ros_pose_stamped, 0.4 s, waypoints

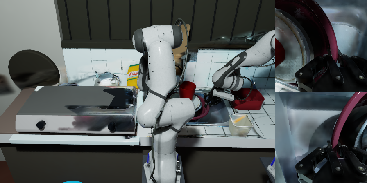R 520 -27 113, 6 32 -95, 0 95 32, 19. L 512 282 116, 2 -30 -95, -3 95 -30, 20. Camera -837 401 1057, 85 3 -53, 3 -100 0
right_pose: {position: {x: 0.5199, y: -0.0274, z: 0.1131}, orientation: {x: 0.005, y: 0.987, z: 0.160, w: 0.028}}
right_gripper: {position: 0.0191}
left_pose: {position: {x: 0.5118, y: 0.2822, z: 0.1157}, orientation: {x: -0.016, y: 0.988, z: -0.153, w: 0.009}}
left_gripper: {position: 0.0200}

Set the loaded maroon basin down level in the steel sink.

right_pose: {position: {x: 0.5275, y: -0.0209, z: 0.0996}, orientation: {x: 0.005, y: 0.986, z: 0.164, w: 0.034}}
right_gripper: {position: 0.0000}
left_pose: {position: {x: 0.5250, y: 0.2872, z: 0.0978}, orientation: {x: -0.005, y: 0.989, z: -0.142, w: 0.031}}
left_gripper: {position: 0.0003}
